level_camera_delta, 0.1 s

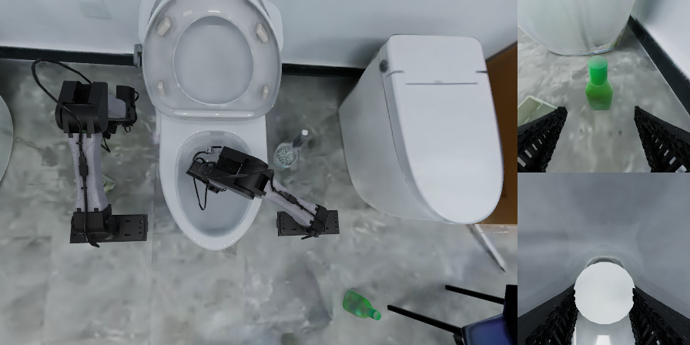R -5 1125 240, -2 87 49, 100 -1 5, 58. L -456 1082 392, -82 57 9, 11 0 99, 94. Camera 1309, 15 97 19, 99 -16 0

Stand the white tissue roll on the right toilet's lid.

R500500500500500500459 L500500500500500500501
